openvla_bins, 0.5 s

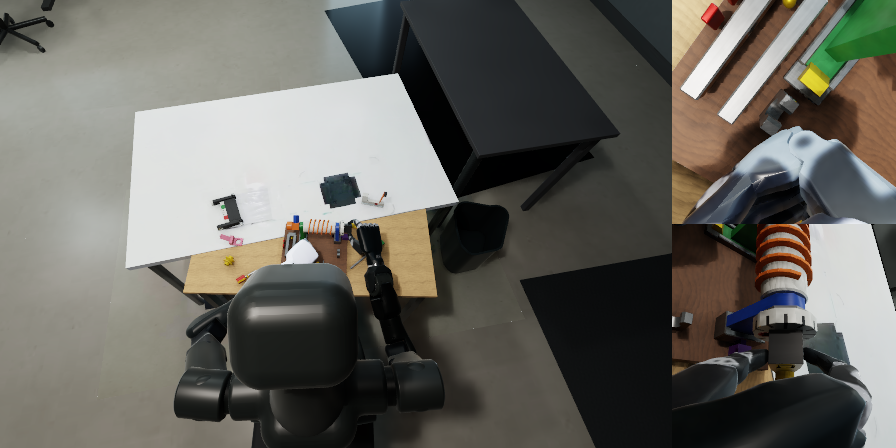R 45 16 1160, -66 -24 72, 5 -96 -28, 26, tips -22 106 164, -24 152 181, -27 98 112, -46 102 113, -63 103 107. L -106 123 1187, 6 35 94, 80 -58 17, 0, tips 47 118 156, 48 146 158, 42 111 103, 62 113 95, 77 117 89. Camera 1125, 2 -47 -88

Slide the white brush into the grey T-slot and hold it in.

130 132 118 130 127 128 171 128 125 129 127 136 129 128 128 128 128 128 128 128 128 128 93 104 87 121 152 114 0 128 128 128 128 128 128 128 128 128 128 128 128 128 128 128
